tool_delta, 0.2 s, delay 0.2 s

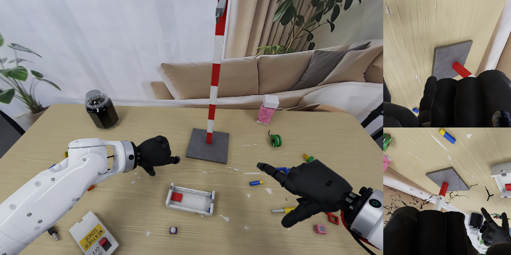R 226 425 181, -41 91 9, 24 20 -95, 97, tips -39 -76 210, -22 -215 207, -4 -128 129, 4 -129 100, 23 -132 101. L -108 510 321, -4 98 19, 84 -7 54, 70, tips -43 113 201, -25 202 197, -21 139 96, -6 135 87, 10 128 81. Camera 621, -1 74 68, 100 1 0

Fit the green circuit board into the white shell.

R500500500 L544473501502498476504t500500500i500500500
